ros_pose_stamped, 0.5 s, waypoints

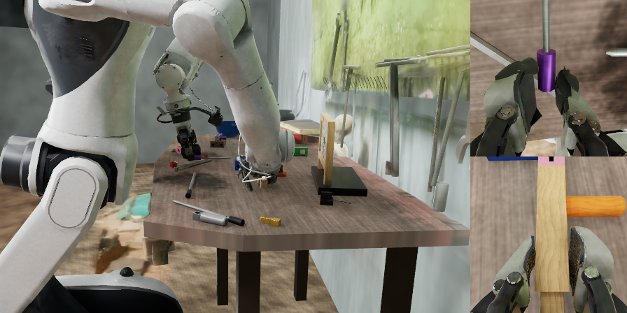R 404 -22 23, 10 86 -50, 99 -12 0, 28. L 209 131 40, 23 -4 -97, -8 -100 2, 14. Camera 214 -1083 336, 10 97 -24, 99 -11 0
right_pose: {position: {x: 0.4043, y: -0.0217, z: 0.0235}, orientation: {x: -0.647, y: -0.574, z: -0.373, w: 0.334}}
right_gripper: {position: 0.0283}
left_pose: {position: {x: 0.2090, y: 0.1309, z: 0.0400}, orientation: {x: 0.992, y: -0.038, z: 0.117, w: 0.015}}
left_gripper: {position: 0.0135}

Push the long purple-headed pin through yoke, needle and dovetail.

right_pose: {position: {x: 0.4046, y: -0.0214, z: 0.0236}, orientation: {x: -0.649, y: -0.572, z: -0.374, w: 0.334}}
right_gripper: {position: 0.0000}
left_pose: {position: {x: 0.2124, y: 0.1245, z: 0.0300}, orientation: {x: 0.991, y: -0.047, z: 0.121, w: 0.006}}
left_gripper: {position: 0.0000}
